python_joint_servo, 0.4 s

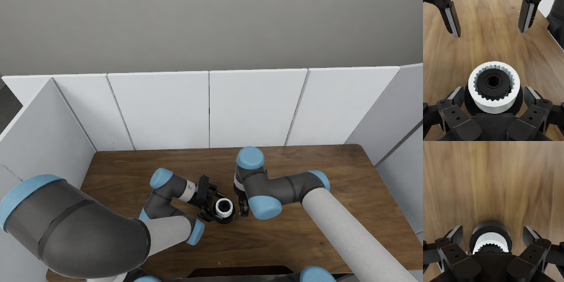R joints -171 -111 131 -110 -90 102, 293 -66 110, 0 0 -100, -100 5 0, 85. L joints -212 -86 147 -176 -135 57, 301 10 58, -13 -76 -64, -99 17 0, 85. Camera -84 60 912, 66 -3 -75, -6 -100 -1
right.servo_j([-2.982, -1.932, 2.283, -1.924, -1.567, 1.779])
right.gripper.move(0.085)
left.servo_j([-3.708, -1.495, 2.567, -3.072, -2.356, 0.991])
left.gripper.move(0.085)

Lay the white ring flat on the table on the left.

left.servo_j([-3.731, -1.516, 2.558, -3.068, -2.348, 0.963])
